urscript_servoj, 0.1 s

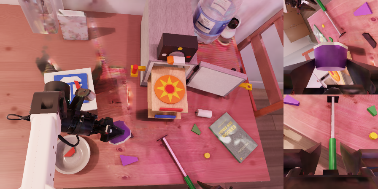R joints 79 62 17 -10 38 38, 145 -98 55, 67 33 -66, 47 -88 3, 37. L joints 2 100 86 -82 55 29, 307 173 209, -4 -82 -58, 37 52 -77, 58. Camera 147 201 847, 38 -16 -91, -6 -99 15
servoj([1.3735, 1.0775, 0.3022, -0.1829, 0.6583, 0.6631]) # right
rq_move(148) # right
servoj([0.0411, 1.7437, 1.5037, -1.4295, 0.9580, 0.5045]) # left
rq_move(85) # left

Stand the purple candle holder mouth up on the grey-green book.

servoj([1.3413, 1.0486, 0.2852, -0.1023, 0.6676, 0.6296]) # right
rq_move(31) # right
servoj([0.0003, 1.7799, 1.5195, -1.4440, 0.9973, 0.4371]) # left
rq_move(116) # left
